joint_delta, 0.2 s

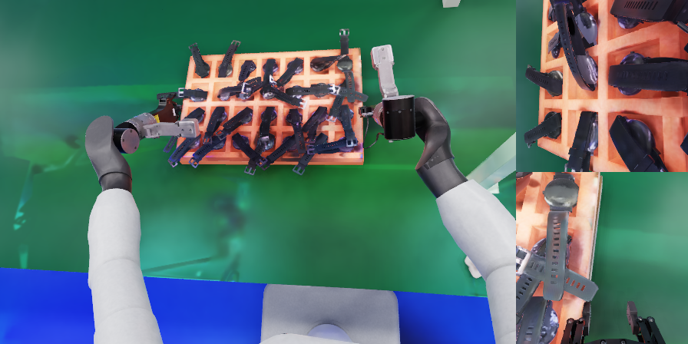R joints 48 13 -45 -58 68 51 -36, 632 -114 53, 55 6 -83, 12 -99 1, 41. L joints -49 34 27 -27 41 -30 -34, 649 428 54, 69 -24 -68, -71 -3 -70, 0. Camera 151 10 940, 32 18 -93, 6 -98 -17

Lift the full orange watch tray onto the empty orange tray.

R492512501483506503503504 L489500504521499481500500
